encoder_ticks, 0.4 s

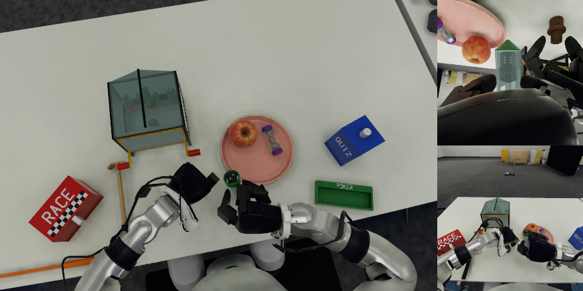R joints -12 -59 41 -33 -101 -14 -26, 268 -46 132, 83 19 -53, -27 96 -7, 33, tips -20 63 131, -20 101 125, -47 35 52. L joints -31 41 -54 -6 42 -8 -20, 294 45 46, 1 -1 -100, 37 -93 1, 37, tips 21 61 133, 18 101 131, 49 36 55. Camera 181 6 755, 30 -5 -95, -18 -98 0
1911,1376,2513,1668,898,1888,1754,33,-20,63,131,-20,101,125,-47,35,52,1693,2511,1434,1983,2529,1954,1823,37,21,61,133,18,101,131,49,36,55

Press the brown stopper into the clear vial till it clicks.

1911,1376,2513,1668,898,1888,1754,0,-20,63,131,-21,102,125,-47,35,52,1701,2507,1426,1992,2540,1947,1840,44,21,61,133,18,101,131,49,36,55
